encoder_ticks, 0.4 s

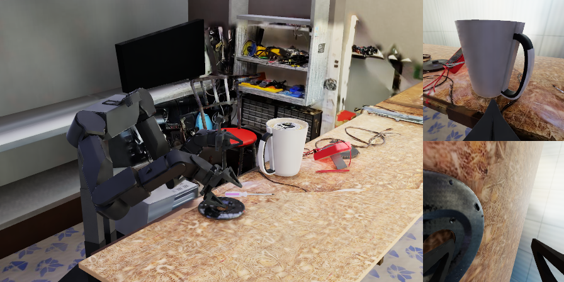R joints -59 39 32 -87 6 61 38, 724 -273 62, 83 10 -55, 55 5 83, 97. L joints 28 0 -23 113 -10 21 -53, 635 108 110, 100 1 -1, 1 -100 0, 0. Torso joints 80. Base. Camera 1207 -1738 820, -33 88 -34, 94 35 0
1380,2494,2417,1058,2118,2742,2484,97,2370,2048,1787,3331,1938,2292,1443,0,80,0,0,2048

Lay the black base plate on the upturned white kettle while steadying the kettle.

1433,2523,2372,972,2033,2749,2575,99,2370,2048,1787,3331,1938,2292,1443,0,80,0,0,2048
